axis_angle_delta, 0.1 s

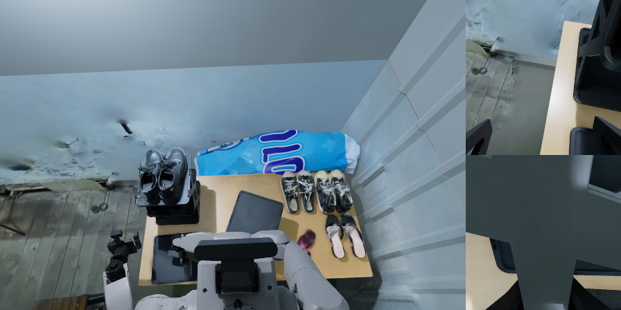R 305 251 79, 15 0 -99, -7 100 -1, 33. L 322 513 214, 77 14 -62, 19 -98 2, 89. Camera 69 4 1436, 48 -1 -87, -4 -100 -1

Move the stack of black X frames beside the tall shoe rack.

right position: 1.1 -2.8 4.3; rotation: 0.07 -0.02 -1.00 7.0; gripper: 0.0
left position: 0.0 0.0 0.0; rotation: -0.15 0.20 0.97 0.1
